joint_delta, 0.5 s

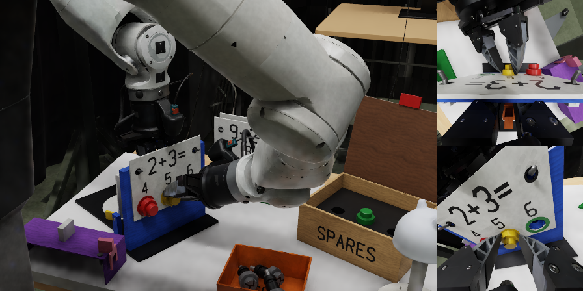R joints -61 -49 23 -59 58 0 49, 382 -89 93, 19 88 -43, 77 -41 -50, 32. L joints 2 -95 50 -63 -51 17 -39, 405 -44 124, -5 -9 -99, -88 47 0, 9. Camera -434 -465 611, 86 30 -42, 33 -94 0

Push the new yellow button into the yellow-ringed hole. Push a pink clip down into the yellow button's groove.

R500500500500500500500468 L500502500492500501510515
